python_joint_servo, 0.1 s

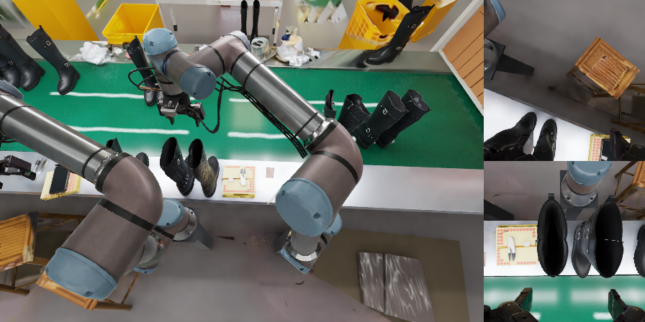R joints 139 -76 63 -79 -89 52, 284 239 418, 1 4 -100, 4 100 4, 88. L joints 157 -103 88 -75 -90 46, 25 710 427, 0 -1 -100, -37 93 -1, 87. Camera -190 13 1007, 48 2 -88, 4 -100 1
right.servo_j([2.434, -1.319, 1.099, -1.383, -1.548, 0.911])
right.gripper.move(0.088)
left.servo_j([2.741, -1.797, 1.543, -1.308, -1.564, 0.801])
left.gripper.move(0.087)

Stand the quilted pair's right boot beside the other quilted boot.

finish()
